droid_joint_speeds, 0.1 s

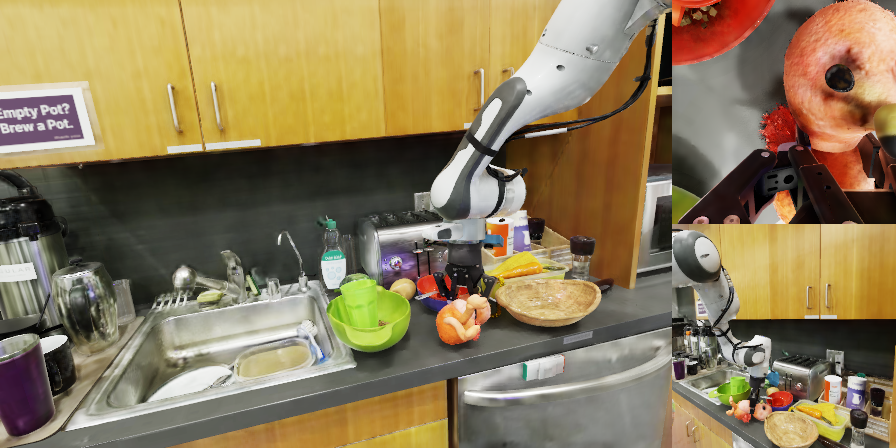R joints 11 15 -6 -133 14 141 -124, 487 64 57, -12 12 -98, -89 -45 6, 38. Camera -31 577 440, 90 -38 -21, -40 -91 -9

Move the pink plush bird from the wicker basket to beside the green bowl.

[0.00, -0.01, 0.00, -0.01, 0.00, -0.01, 0.00, 1.00]
